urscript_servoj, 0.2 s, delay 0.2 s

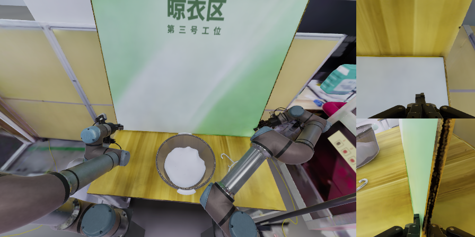R joints 43 -25 29 -51 -60 49, 665 -632 79, -4 77 -64, 95 -17 -27, 10. L joints 83 -94 140 -185 -84 -4, 523 401 208, 76 1 -65, -1 100 0, 0. Camera -81 -21 942, 69 2 -72, 5 -100 2
servoj([0.7537, -0.4296, 0.4981, -0.8862, -1.0467, 0.8497]) # right
rq_move(226) # right
servoj([1.4470, -1.6425, 2.4438, -3.2205, -1.4676, -0.0719]) # left
rq_move(255) # left

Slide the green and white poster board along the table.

servoj([0.7509, -0.4216, 0.4910, -0.8857, -1.0458, 0.8506]) # right
rq_move(254) # right
servoj([1.4469, -1.6404, 2.4451, -3.2232, -1.4676, -0.0717]) # left
rq_move(254) # left
